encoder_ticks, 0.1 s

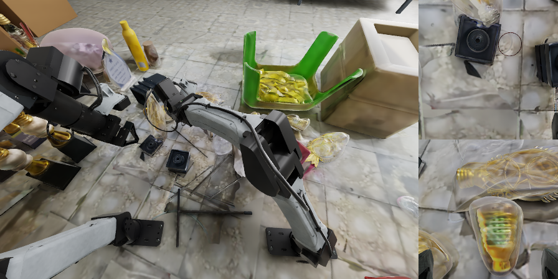R joints 49 138 118 -27 31 46, 473 135 101, 77 9 -63, -6 -97 -22, 82. L joints 9 76 77 -78 6 23, 256 291 198, 24 -7 -97, -26 -97 1, 97. Camera 53 4 541, 50 5 -87, 5 -100 -2
2601,3622,3395,1738,2401,2570,82,2150,2914,2923,1163,2119,2313,97

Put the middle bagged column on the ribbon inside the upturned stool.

2574,3657,3382,1804,2354,2526,83,2150,2914,2923,1163,2119,2313,98
